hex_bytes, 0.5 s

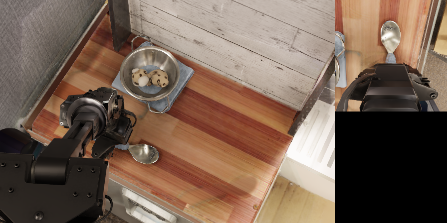R -90 847 293, 0 100 2, -37 2 -93, 39. Camera 864, 0 93 37, 100 0 0

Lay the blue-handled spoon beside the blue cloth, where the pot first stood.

7FA7E15F47F4805800321
